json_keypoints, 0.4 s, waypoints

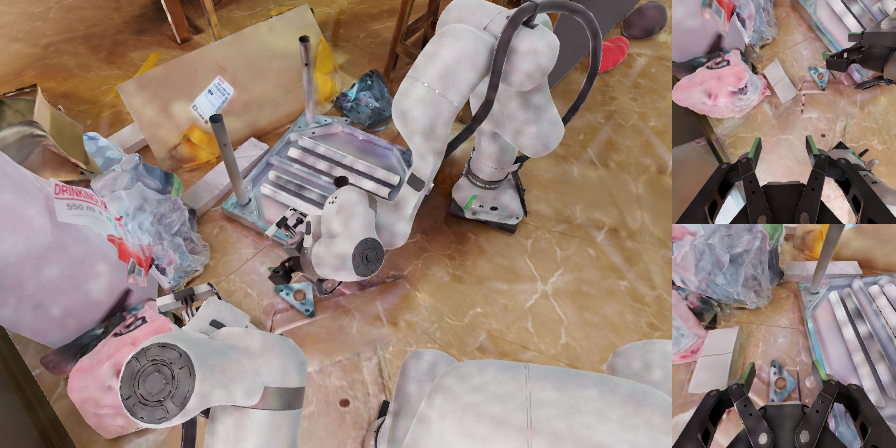R 402 120 166, 66 -14 -74, -20 -98 1, 86. L 351 412 331, 23 -22 -95, -70 -72 0, 69. Camera 100 490 1024, 22 -50 -84, -92 -40 0
{"right": {"points": [323.4, 137.5, 254.2, 412.9, 172.0, 164.9, 392.0, 68.5, 166.3]}, "left": {"points": [323.4, 437.9, 444.8, 319.8, 379.9, 330.9, 381.6, 443.2, 331.0]}}

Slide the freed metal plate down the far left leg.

{"right": {"points": [302.3, 153.0, 192.7, 405.3, 185.9, 118.5, 384.5, 82.4, 118.9]}, "left": {"points": [313.3, 442.9, 452.5, 308.9, 385.9, 337.9, 368.8, 452.1, 337.5]}}
